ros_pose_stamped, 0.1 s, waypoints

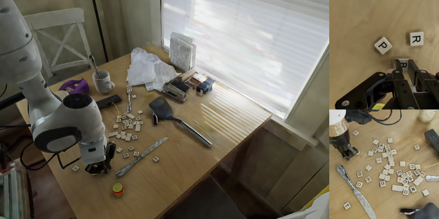R 354 103 16, 1 0 -100, 85 52 1, 17. Camera 352 -373 732, 33 63 -70, 88 -48 -1
pose: {position: {x: 0.3543, y: 0.1029, z: 0.0159}, orientation: {x: 0.490, y: 0.872, z: 0.002, w: 0.003}}
gripper: {position: 0.0169}

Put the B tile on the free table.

pose: {position: {x: 0.3522, y: 0.1010, z: 0.0162}, orientation: {x: 0.496, y: 0.868, z: 0.000, w: 0.000}}
gripper: {position: 0.0004}
